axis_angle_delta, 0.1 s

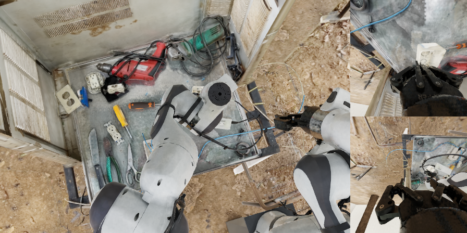R 345 -358 394, 45 1 -89, -3 100 0, 88. L 545 -191 114, 30 -7 -95, 35 94 4, 3. Camera 178 42 1255, 28 -8 -96, -27 -96 0

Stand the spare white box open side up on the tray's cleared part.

left position: -1.2 -1.1 -3.8; rotation: -0.51 -0.85 0.13 0.3; gripper: 0.0
